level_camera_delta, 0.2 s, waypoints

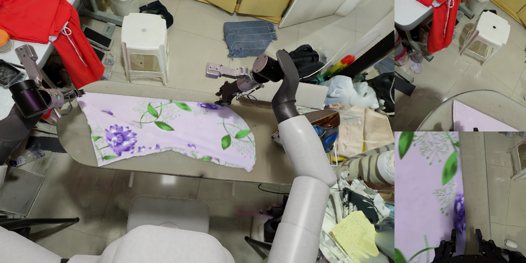R 181 795 409, -41 91 6, 12 -1 99, 30. L -349 798 383, 1 88 48, 88 -24 41, 32. Camera 863, 11 94 32, 99 -12 0

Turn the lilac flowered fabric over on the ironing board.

R503527498500500500499 L489527523494500497501
